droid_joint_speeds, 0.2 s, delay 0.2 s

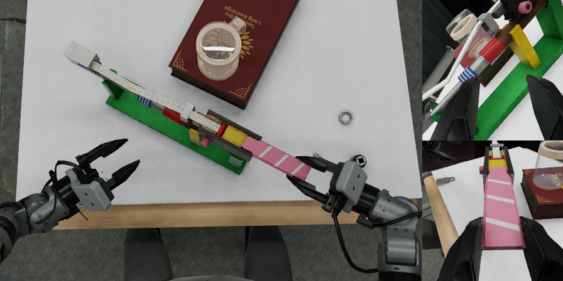R joints 15 -36 -11 -8 27 3 66, 216 -158 164, 48 84 -26, 86 -51 -5, 31. L joints -45 69 -102 23 -15 -60 24, 259 127 140, 54 -81 -21, -74 -35 -57, 41. Camera 125 -11 952, 18 -1 -98, -4 -100 0

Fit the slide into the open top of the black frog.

[-0.01, 0.00, 0.01, -0.02, -0.01, 0.03, -0.02, 1.00, 0.00, 0.00, 0.00, 0.00, 0.00, 0.00, 0.00, 0.49]
